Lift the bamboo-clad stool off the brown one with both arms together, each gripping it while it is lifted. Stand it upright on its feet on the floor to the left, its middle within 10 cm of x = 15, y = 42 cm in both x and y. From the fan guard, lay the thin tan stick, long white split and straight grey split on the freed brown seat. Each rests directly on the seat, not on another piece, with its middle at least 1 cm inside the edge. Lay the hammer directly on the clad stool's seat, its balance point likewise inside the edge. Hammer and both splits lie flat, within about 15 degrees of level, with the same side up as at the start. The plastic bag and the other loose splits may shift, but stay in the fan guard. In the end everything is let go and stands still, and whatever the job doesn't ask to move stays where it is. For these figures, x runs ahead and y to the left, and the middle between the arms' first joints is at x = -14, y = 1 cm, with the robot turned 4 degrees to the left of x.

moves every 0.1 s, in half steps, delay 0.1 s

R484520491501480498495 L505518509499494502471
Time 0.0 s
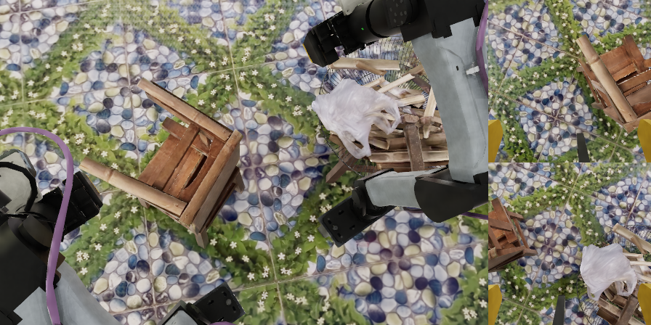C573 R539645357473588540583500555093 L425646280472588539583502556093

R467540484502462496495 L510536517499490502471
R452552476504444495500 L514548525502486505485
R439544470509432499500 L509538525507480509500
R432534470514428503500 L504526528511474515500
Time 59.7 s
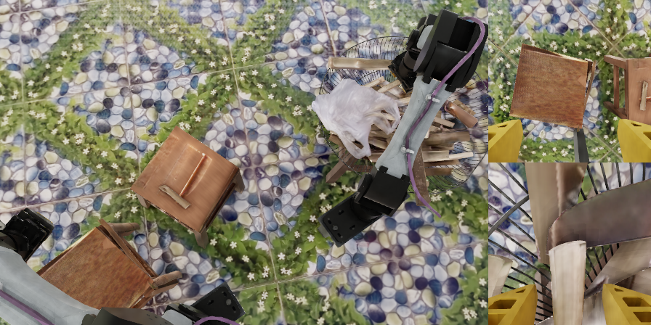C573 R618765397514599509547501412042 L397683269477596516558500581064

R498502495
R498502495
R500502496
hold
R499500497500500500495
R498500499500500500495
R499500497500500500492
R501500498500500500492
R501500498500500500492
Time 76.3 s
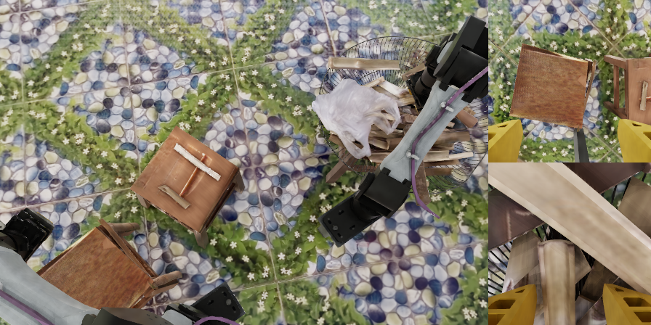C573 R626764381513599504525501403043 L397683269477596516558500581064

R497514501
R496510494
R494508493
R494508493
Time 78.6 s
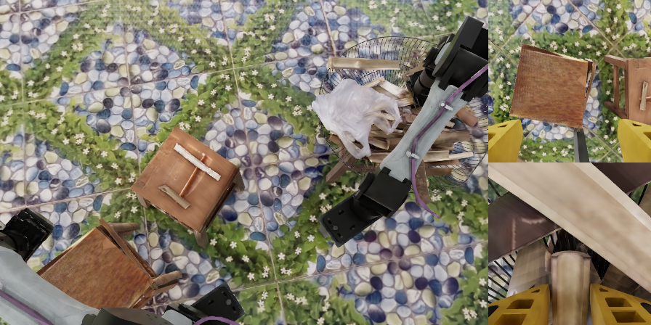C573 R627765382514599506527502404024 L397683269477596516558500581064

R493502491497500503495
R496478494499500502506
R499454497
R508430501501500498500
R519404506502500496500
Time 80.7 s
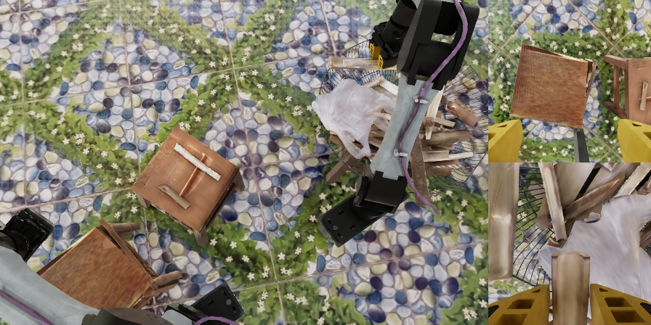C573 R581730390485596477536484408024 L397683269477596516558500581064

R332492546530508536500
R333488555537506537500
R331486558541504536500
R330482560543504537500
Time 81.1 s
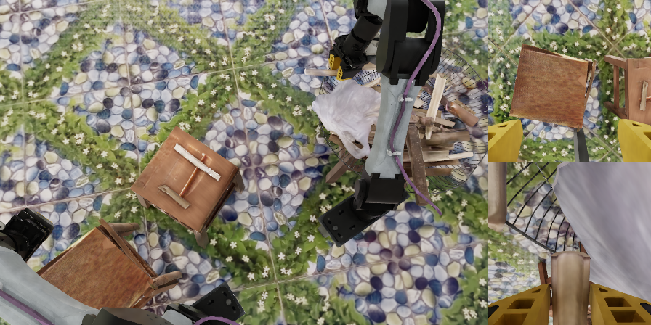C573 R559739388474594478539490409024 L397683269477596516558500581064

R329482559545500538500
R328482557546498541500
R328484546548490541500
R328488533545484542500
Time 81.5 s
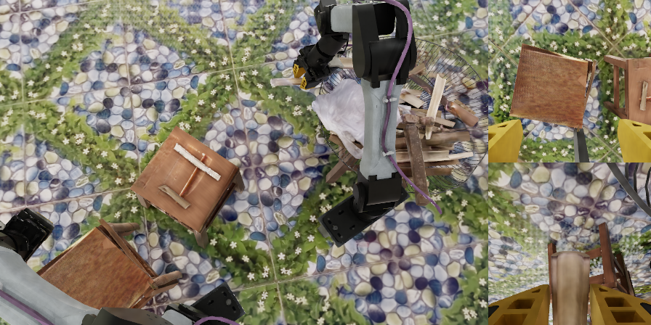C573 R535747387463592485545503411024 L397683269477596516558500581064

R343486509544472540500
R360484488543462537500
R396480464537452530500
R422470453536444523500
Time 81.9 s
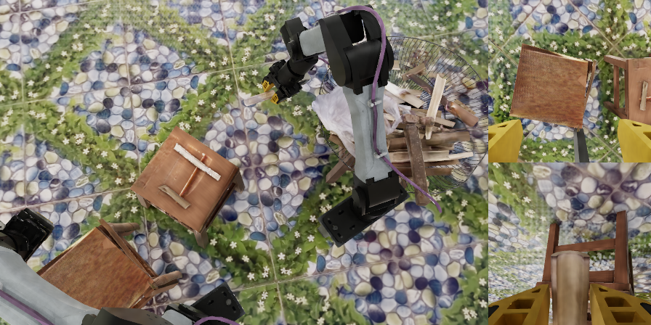C573 R515754378455588487558518420024 L397683269477596516558500581064

R444456453537440520500
R455444451539436516500
R457434457540434514500
R458430465543432511500
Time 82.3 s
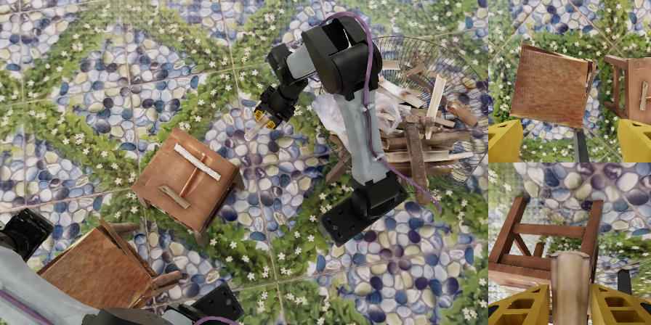C573 R512758359459588476578521441024 L397683269477596516558500581064

R456438469544432507500
R455446467543434505500
R446452469544434503500
R435456473544436503500
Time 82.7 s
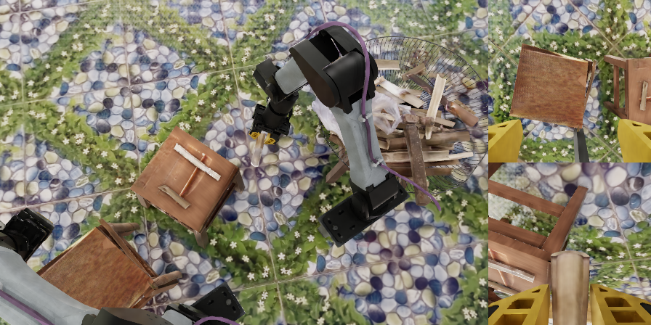C573 R509755346470591471594523474024 L397683269477596516558500581064

R418458484547436506500
R405460489546438508500
R389464497547440511500
R373466504547442513500
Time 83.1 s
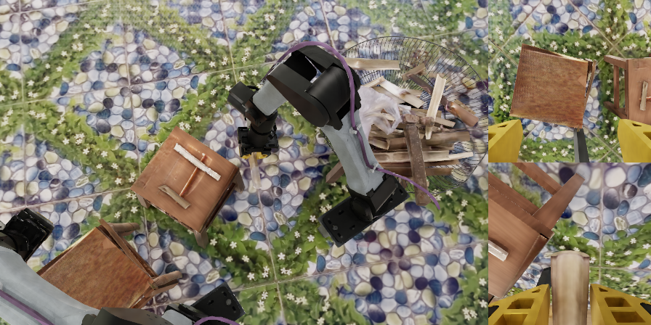C573 R501757332486596475597519515024 L397683269477596516558500581064

R350472512548442515500
R345482508544442514500
R348496500541444510500
R352502498538444507500
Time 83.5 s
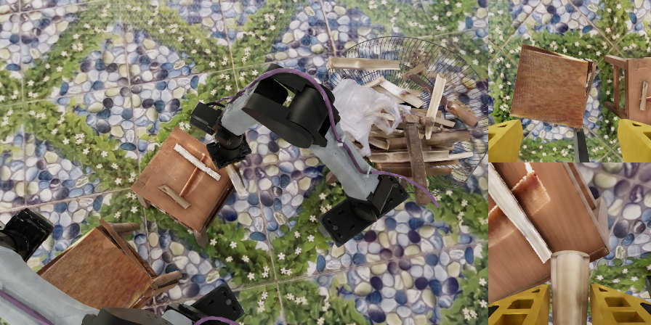C573 R483758330488598487588517545024 L397683269477596516558500581064

R345506499538444507500
R338508500538444507500
R358516504534452507500
R378520506529460508500
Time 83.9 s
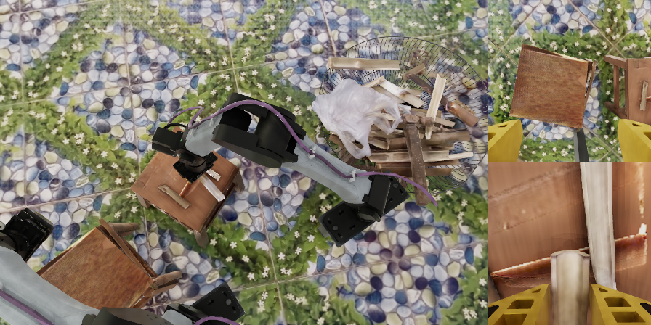C573 R458767325488599500567508573024 L397683269477596516558500581064

R423520514521474507500
R451518519515486506500
R463502517510492508500
R463500517509496510500
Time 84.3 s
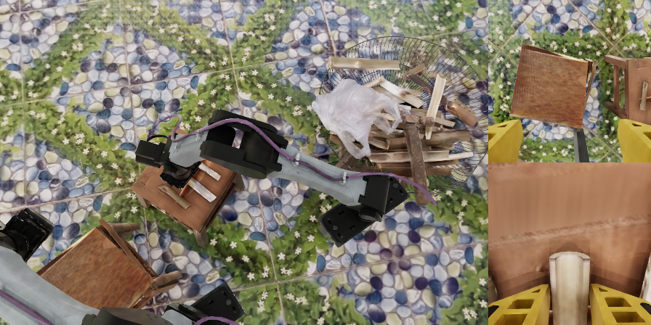C573 R454772325491600504560502580024 L397683269477596516558500581064

R463500517508498512500
R463500517509498515500
R463500517509498515500
R463500517509498515500
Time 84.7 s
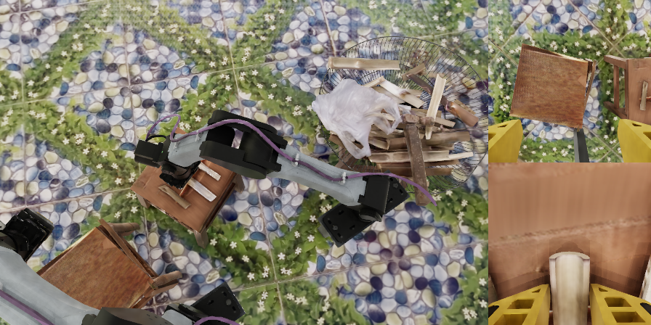C573 R454772325492600504560501580024 L397683269477596516558500581064

R463500517509498515500
R463500517509498515500
R463500515509498515500
R463500517509498515500
R463500517509498515500
R463500515509498515500
R463500515509498515500
R478498506503498508522
R493494495499500502522
R489484500500500504513
R485474509501502507500
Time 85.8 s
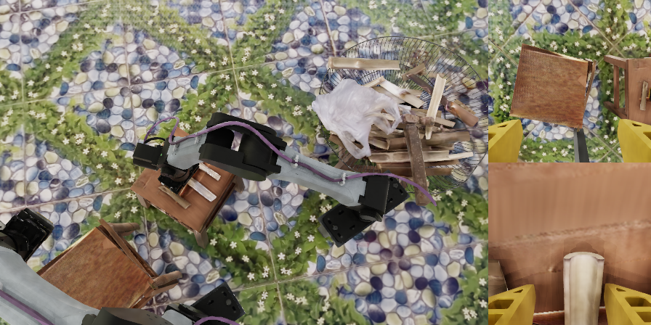C573 R453771323491600504558502581044 L397683269477596516558500581064

R485440509501502507500
R485406509501502507500
R504364517503504508500
R511324526504506512500
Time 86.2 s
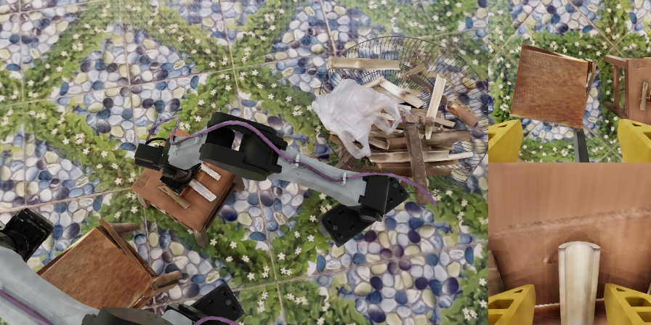C573 R456771323494600503558501581044 L397683269477596516558500581064

R530306547507512520500
R548310567511518526500
R581344577513522527518
R593376579514524529518
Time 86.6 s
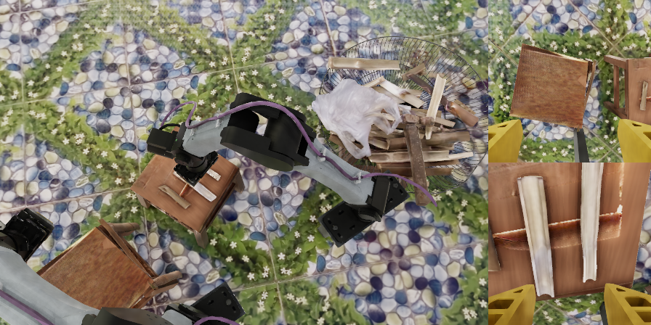C573 R471752326497600502563500577049 L397683269477596516558500581064

R593392579517524533509
R583392582519524538500
R575384585520524545500
R573382586521524550500
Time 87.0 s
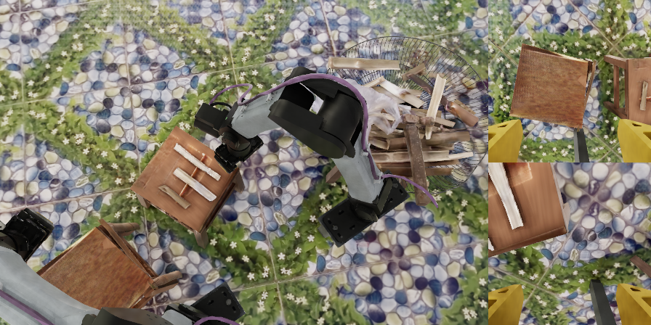C573 R498743333497600503575500567062 L397683269477596516558500581064

R577382581523522550500
R579384576521522550500
R586390570522520546500
R594394567524518542500
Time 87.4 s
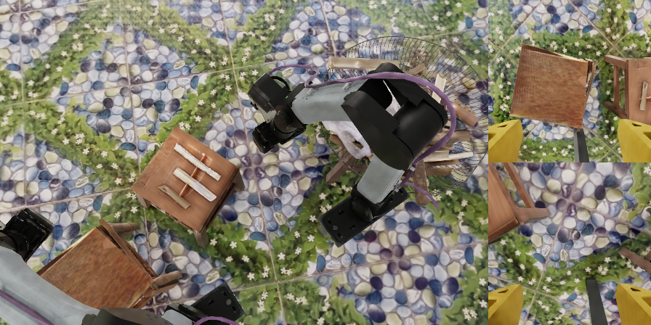C573 R520731342486598510585507552062 L397683269477596516558500581064

R607410555524514531500
R617422546523510523500
R626438535523508512500
R633450529524506504500
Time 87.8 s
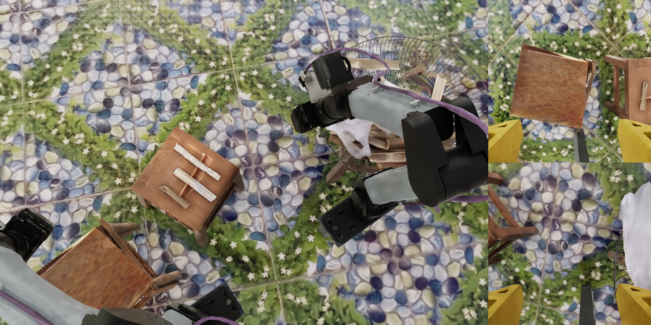C573 R543722350479596520592513536062 L397683269477596516558500581064

R638460522528504496500
R641466521530502491500
R641470515532500485500
R644472512534500480500
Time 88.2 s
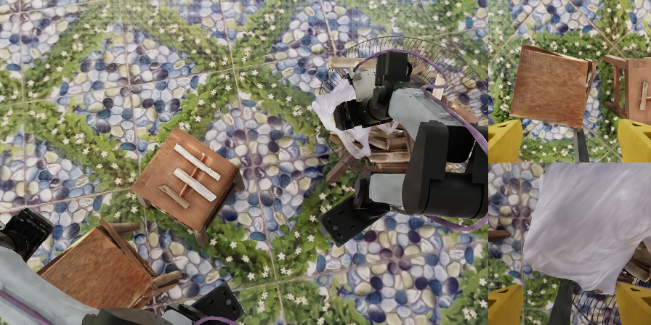C573 R569722350486596526597508523062 L397683269477596516558500581064

R644472497535502478500
R647470489537502474500
R642466474538504475500
R636464465538504475500
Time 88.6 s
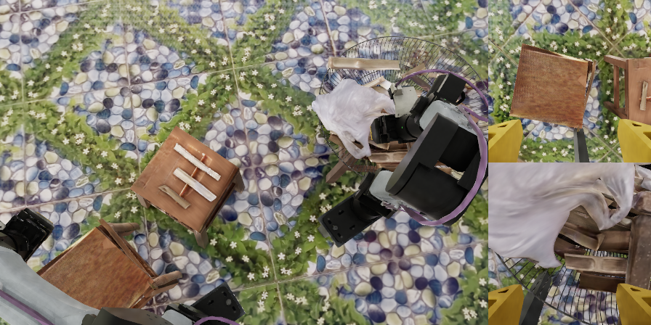C573 R592725341495596528599502511062 L397683269477596516558500581064

R619476458535502478500
R606486457533500479500
R581512486527494481500
R566528514525490482500
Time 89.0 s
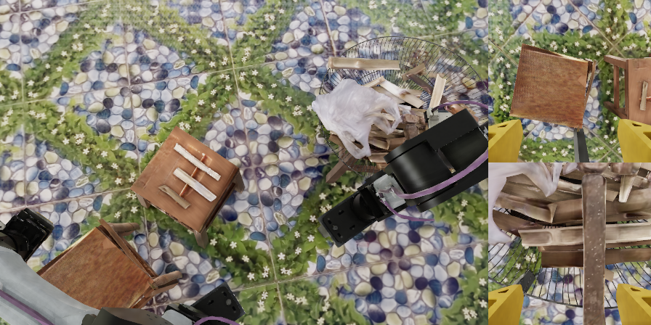C573 R608727327501594534600500497062 L397683269477596516558500581064

R549510538524486478500
R551484540523490475500
R553462539525494471500
R548460537523496477500
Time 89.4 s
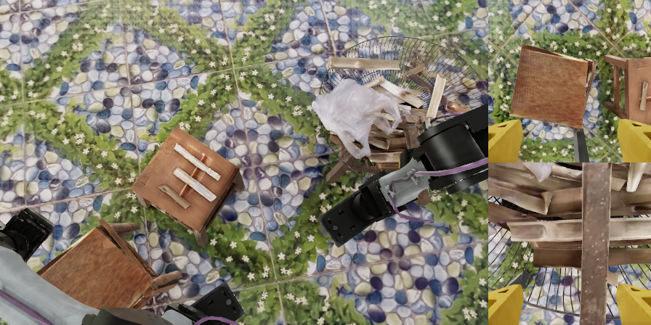C573 R610735326498594535600501501062 L397683269477596516558500581064

R540462534521498481500
R537462530520498482500
R536464528518498482500
R530470521512498486500
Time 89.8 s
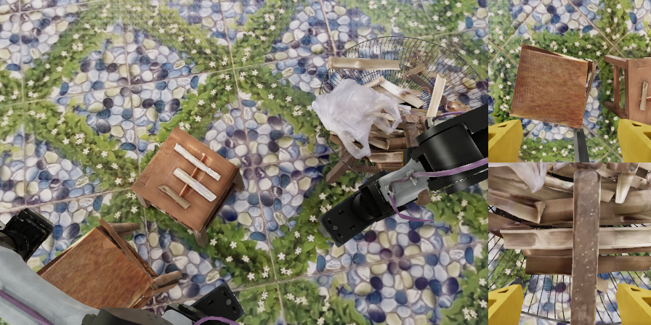C573 R612733328502592540600497502062 L397683269477596516558500581064

R521480513508500490500
R513490505
R509494504
R508496501
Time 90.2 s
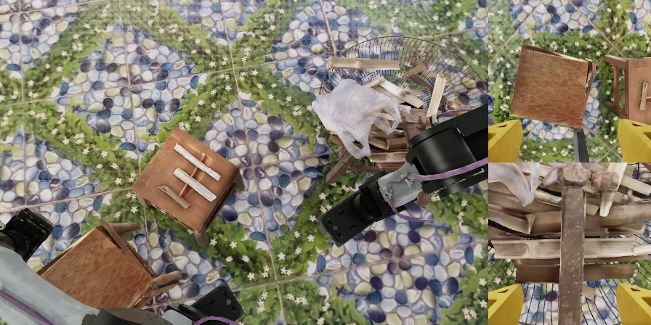C573 R614730330506590544600492502062 L397683269477596516558500581064

R506496500
hold
hold
hold
